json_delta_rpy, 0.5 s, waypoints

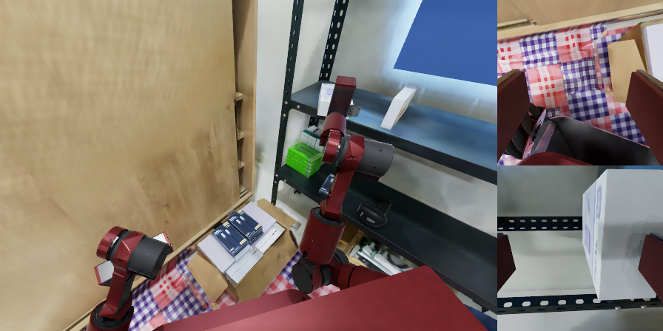R 586 -404 854, 81 -59 -5, -4 3 -100, 76. L 426 216 473, 32 12 -94, 36 -93 0, 59. Base. Head -14 40. Camera 89 -14 1087, 74 -18 -64, -24 -97 0

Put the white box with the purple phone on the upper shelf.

{"right": {"position": {"x": 37.0, "y": -27.1, "z": 2.8}, "rotation": {"roll": 0.1, "pitch": 0.3, "yaw": -0.1}, "grip": 0.82}, "left": {"position": {"x": 0.1, "y": 0.0, "z": 0.3}}, "base": {"forward": 0.1, "left": 0.0, "turn_left": 0.0}, "head": {"pan": 0.1, "tilt": -0.1}}
